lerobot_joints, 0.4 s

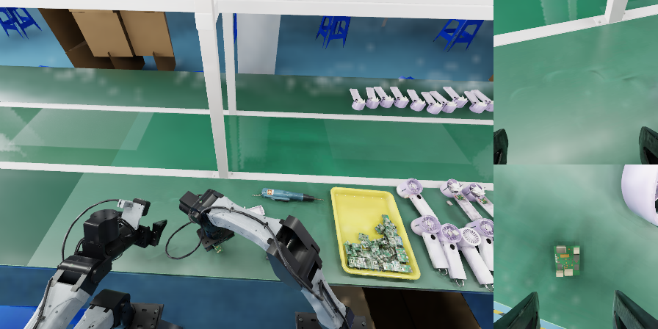R joints 59 127 109 -74 0 24, 221 50 62, -2 -3 -100, 57 -82 2, 51. L joints -7 36 29 -29 7 5, 248 260 157, 79 -21 -58, -26 -97 0, 92. Camera -57 -54 832, 63 2 -78, 5 -100 1
{"right_j1.pos": 58.7, "right_j2.pos": 127.0, "right_j3.pos": 108.8, "right_j4.pos": -73.7, "right_j5.pos": 0.1, "right_j6.pos": 24.1, "right_grip.pos": 52, "left_j1.pos": -6.9, "left_j2.pos": 35.7, "left_j3.pos": 28.9, "left_j4.pos": -29.1, "left_j5.pos": 6.7, "left_j6.pos": 4.6, "left_grip.pos": 93}

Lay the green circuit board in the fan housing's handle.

{"right_j1.pos": 58.8, "right_j2.pos": 126.9, "right_j3.pos": 106.4, "right_j4.pos": -70.1, "right_j5.pos": -0.4, "right_j6.pos": 23.4, "right_grip.pos": 50, "left_j1.pos": -6.9, "left_j2.pos": 35.7, "left_j3.pos": 28.9, "left_j4.pos": -29.0, "left_j5.pos": 6.7, "left_j6.pos": 4.6, "left_grip.pos": 94}
